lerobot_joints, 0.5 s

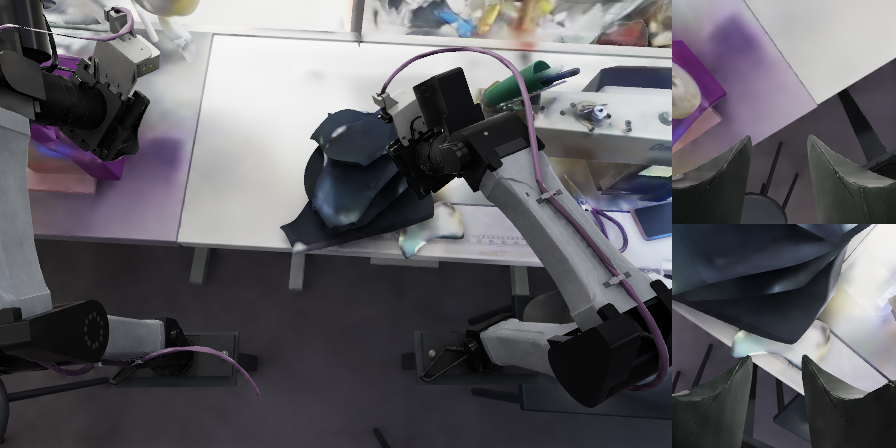R joints 23 82 73 -55 -2 -14, 284 -160 167, 39 21 -90, 60 -80 8, 37. L joints 7 87 106 -84 15 45, 298 299 285, 43 -20 -88, -63 -77 -13, 41. Camera -26 -10 818, 33 -1 -94, -1 -100 0
{"right_j1.pos": 23.4, "right_j2.pos": 81.9, "right_j3.pos": 73.2, "right_j4.pos": -55.5, "right_j5.pos": -1.9, "right_j6.pos": -14.1, "right_grip.pos": 42, "left_j1.pos": 7.2, "left_j2.pos": 87.3, "left_j3.pos": 106.2, "left_j4.pos": -84.5, "left_j5.pos": 15.0, "left_j6.pos": 45.1, "left_grip.pos": 47}

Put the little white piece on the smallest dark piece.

{"right_j1.pos": 30.0, "right_j2.pos": 75.7, "right_j3.pos": 59.8, "right_j4.pos": -50.5, "right_j5.pos": 10.3, "right_j6.pos": 17.1, "right_grip.pos": 42, "left_j1.pos": 7.2, "left_j2.pos": 87.3, "left_j3.pos": 106.2, "left_j4.pos": -84.5, "left_j5.pos": 15.0, "left_j6.pos": 45.1, "left_grip.pos": 48}
